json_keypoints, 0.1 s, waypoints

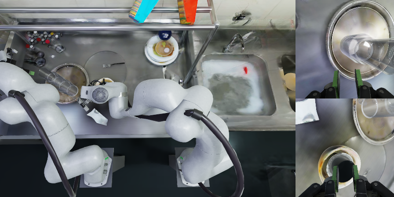R 409 299 181, 35 36 -86, 64 58 50, 28. L 551 748 194, 18 -39 -90, -35 -88 31, 29. Camera 46 -38 1140, 32 1 -95, 0 -100 -1
{"right": {"points": [366.9, 255.5, 284.2, 393.9, 284.8, 168.6, 424.4, 312.4, 192.5]}, "left": {"points": [529.8, 794.6, 302.7, 542.8, 726.0, 202.0, 560.0, 769.6, 186.6]}}

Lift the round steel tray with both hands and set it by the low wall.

{"right": {"points": [387.5, 329.2, 258.2, 414.5, 355.6, 141.8, 437.5, 390.8, 165.1]}, "left": {"points": [562.6, 798.1, 269.1, 577.9, 729.9, 168.5, 594.4, 774.1, 153.2]}}
